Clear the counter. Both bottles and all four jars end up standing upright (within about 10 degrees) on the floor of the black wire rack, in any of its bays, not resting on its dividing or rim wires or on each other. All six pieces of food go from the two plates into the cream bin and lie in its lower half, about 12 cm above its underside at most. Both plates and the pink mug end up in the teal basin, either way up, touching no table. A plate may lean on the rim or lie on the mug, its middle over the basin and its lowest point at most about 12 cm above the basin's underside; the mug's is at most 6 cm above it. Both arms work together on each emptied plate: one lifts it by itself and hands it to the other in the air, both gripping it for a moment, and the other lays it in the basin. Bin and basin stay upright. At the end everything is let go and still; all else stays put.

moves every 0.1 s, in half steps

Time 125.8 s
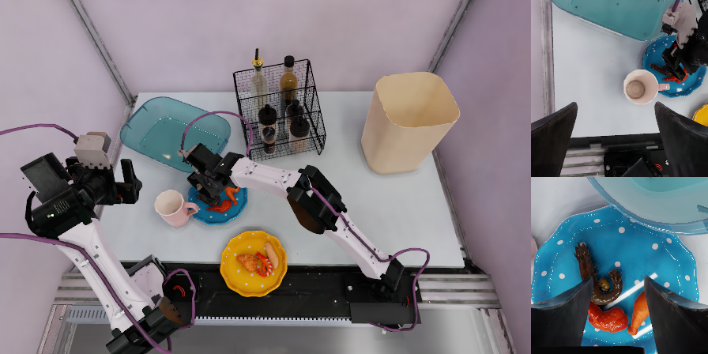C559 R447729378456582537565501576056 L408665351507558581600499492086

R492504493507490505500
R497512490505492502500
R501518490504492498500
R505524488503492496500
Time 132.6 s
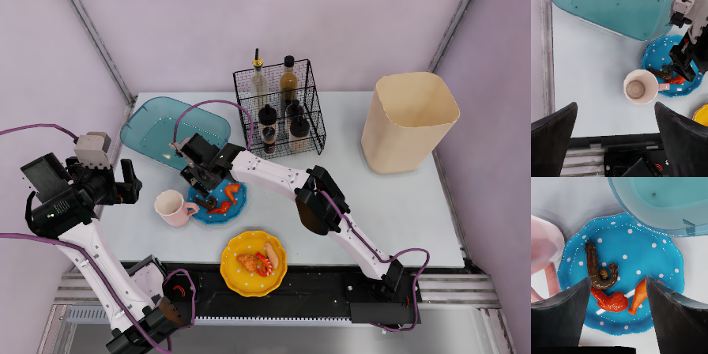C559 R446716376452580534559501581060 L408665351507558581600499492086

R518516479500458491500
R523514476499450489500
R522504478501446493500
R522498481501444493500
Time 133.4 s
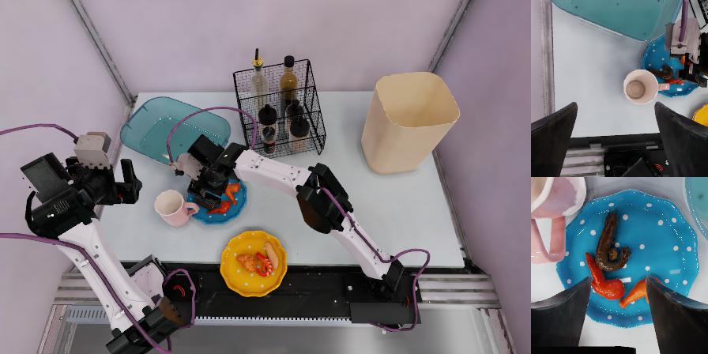C559 R449720369448584511518499598060 L408665351507558581600499492086

R534514467498440488500
R535524469496444489500
R532530471496446489500
R525544479495460491500
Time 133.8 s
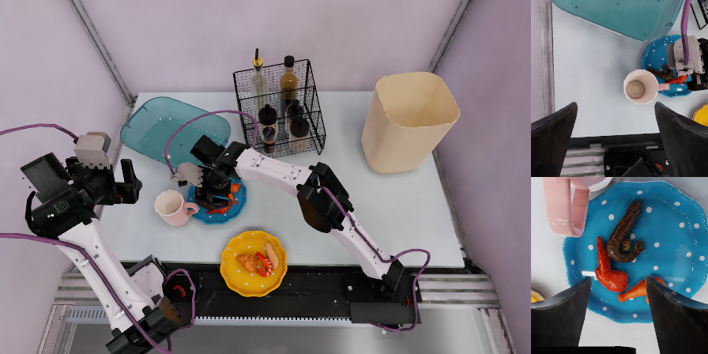C559 R452721365449586499494498600060 L408665351507558581600499492086

R522554486495472491500
R518564490493484492500
R517562493493488492500
R511560496494492494500
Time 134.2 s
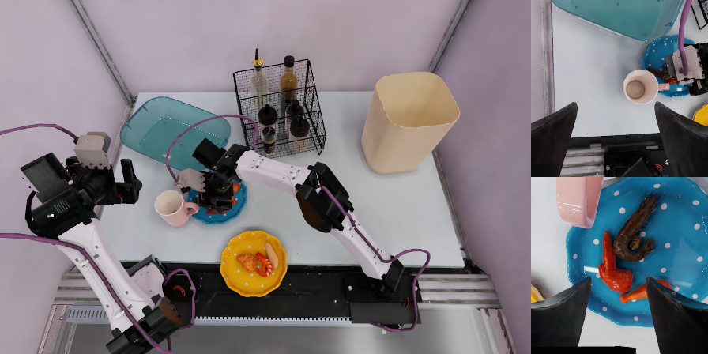C559 R453725364451587495487499599060 L408665351507558581600499492086

R508556498495494496500
R509558500495494496500
R509558500495494496500
R509558500495494496500
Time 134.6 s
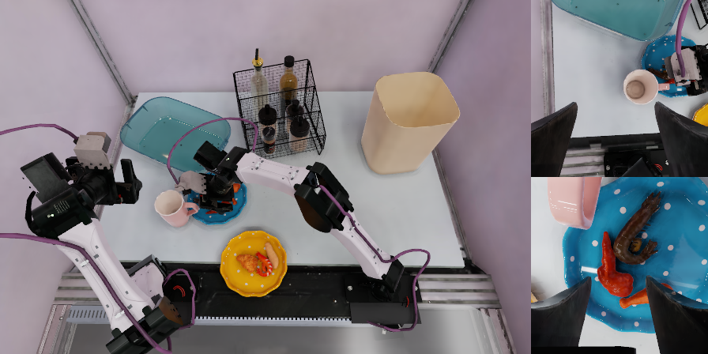C559 R453727364451587495487498599060 L408665351507558581600499492086

R508558498495494496500
R508556498494496494500
R508550498494496494500
R508546498494496494500
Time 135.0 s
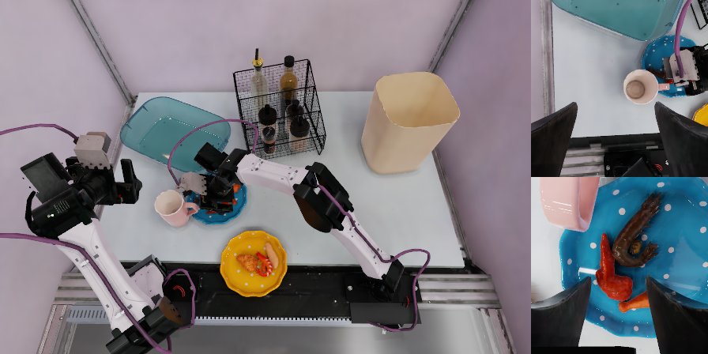C559 R453729364450587495486498599060 L408665351507558581600499492086

R510546497494496494500
R511548496493496492500
R513548495493496492500
R513544495493496492500
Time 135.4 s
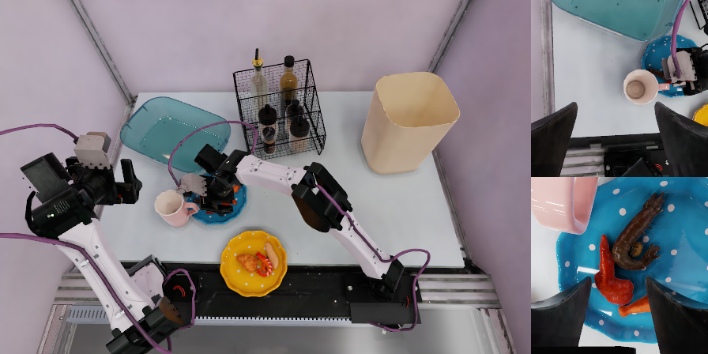C559 R453731364451587494486499599060 L408665351507558581600499492086

R511530496494496494460
R508520498496498497460
R509520495495498496460
R509520495497498495460
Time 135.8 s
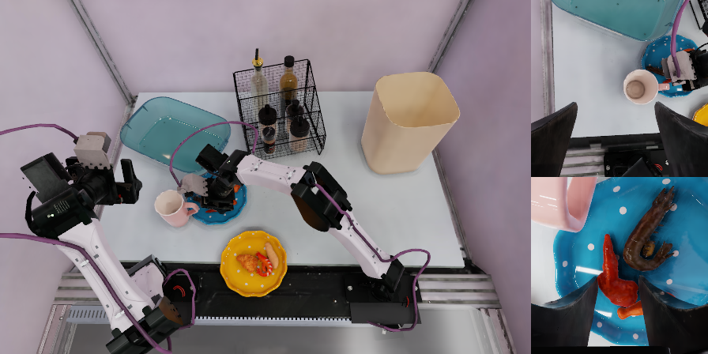C559 R453732364450587493485499599044 L408665351507558581600499492086

R509520495497500495460
R509520495497500495460
R509520495497500495490
R509518495497500495490
R509518495497500495490
R509518495497500495490
R509518495497500495490
R509518495497500495490
R509518495497500495490
R509518495497500495490
R509518495497500495490
R509520495497500495490
R509518495497500495490
R509518495497500495490
R509518495497500495490
R509484495497502495490
R511450496497502495490
R530416504498510492490
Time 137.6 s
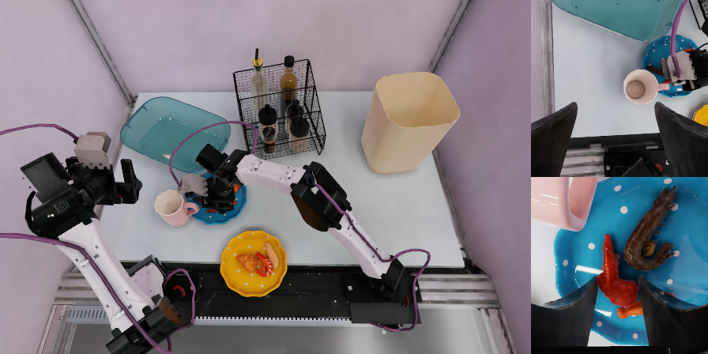C559 R454732364452587492484501599044 L408665351507558581600499492086

R547382515500520491490
R559370532504530495490
R566362541508538498490
R549372535511532503490
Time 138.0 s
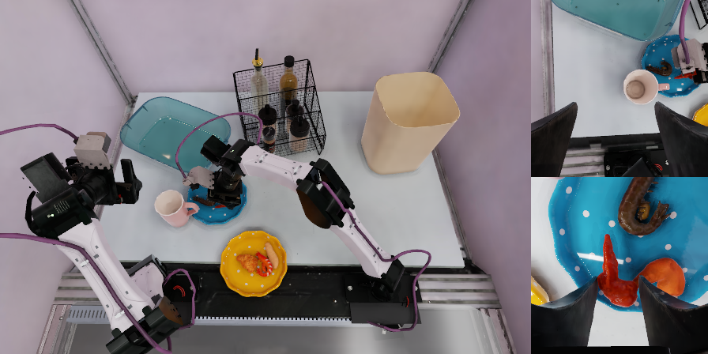C559 R462726367459591493494505600044 L408665351507558581600499492086

R550368532515534506490
R554376527515536506490
R567380530513540502490
R574376539515544503490
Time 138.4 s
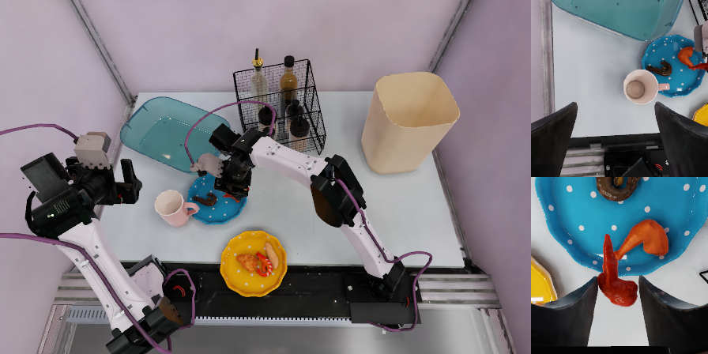C559 R470718371460592501507502600044 L408665351507558581600499492086

R576372543516546505490
R580376538516546505490
R580376533516546505490
R580380533518546504490
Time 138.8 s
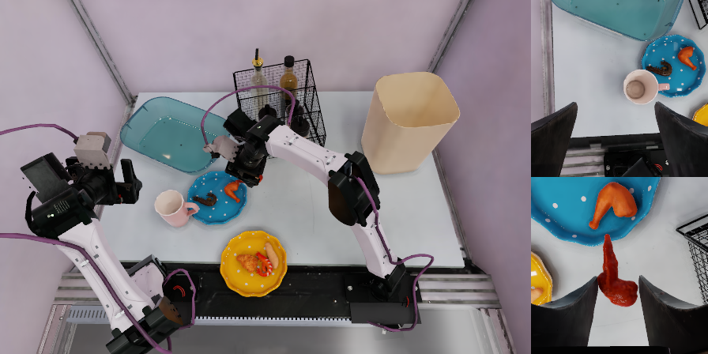C559 R480710377463592510524499597044 L408665351507558581600499492086

R582382532519546505490
R584386531519546505490
R587386530519546505490
R585386531521546505490
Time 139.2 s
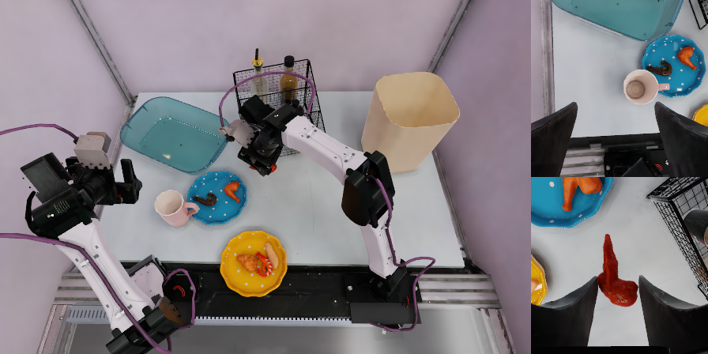C559 R492701383467592522543494590044 L408665351507558581600499492086

R587386530522546506490
R588388527522548506490
R590388526522548506490
R591390525523548505490
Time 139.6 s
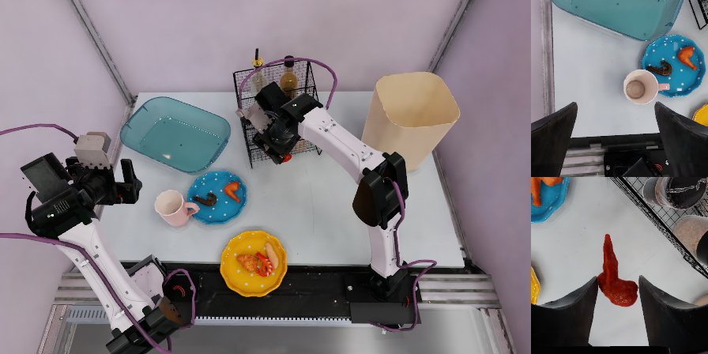C559 R503693388473591532559490580044 L408665351507558581600499492086

R593390524523548505490
R593388524526548506490
R594384526527548508490
R594380526530548509490
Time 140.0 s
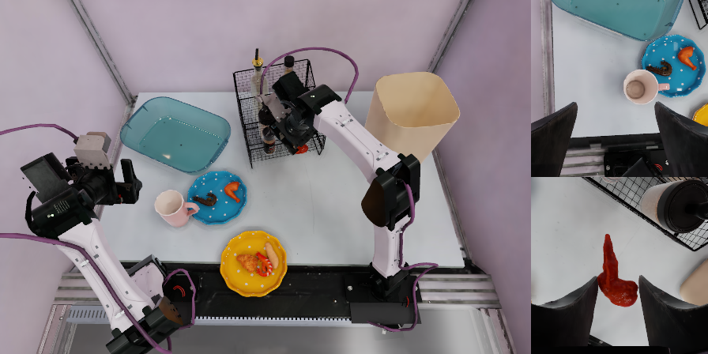C559 R515688392481590539573486567044 L408665351507558581600499492086

R594378526532550508490
R591374525534550508490
R593374524534550508490
R594376521534550508490
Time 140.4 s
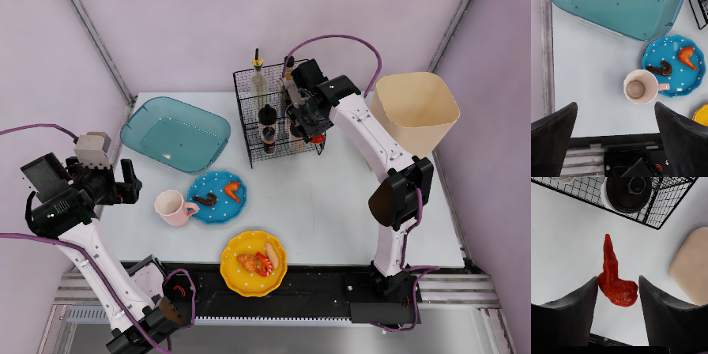C559 R527681397490587548584482550044 L408665351507558581600499492086

R598378521534550508490
R599380518536550507490
R600380516536550507490
R599380514538550507490
